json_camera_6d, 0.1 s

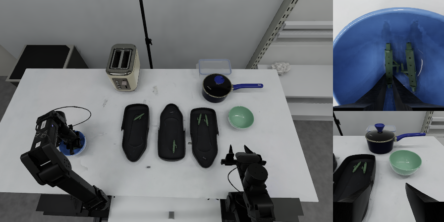R 311 160 767, 5 -63 78, 100 2 -5, 59. L -453 180 918, 10 60 80, -34 -73 59, 9. Camera 914, -3 -44 -90
{"right": {"position": [0.311, 0.160, 0.767], "rotation": [-0.015, -0.779, -0.627, 0.999, 0.020, -0.049], "gripper": 0.059}, "left": {"position": [-0.453, 0.180, 0.918], "rotation": [-0.935, 0.329, -0.133, -0.341, -0.731, 0.591], "gripper": 0.009}}

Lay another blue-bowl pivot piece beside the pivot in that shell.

{"right": {"position": [0.311, 0.160, 0.768], "rotation": [-0.015, -0.779, -0.627, 0.999, 0.019, -0.048], "gripper": 0.060}, "left": {"position": [-0.452, 0.168, 0.896], "rotation": [-0.935, 0.333, -0.125, -0.340, -0.732, 0.591], "gripper": 0.000}}
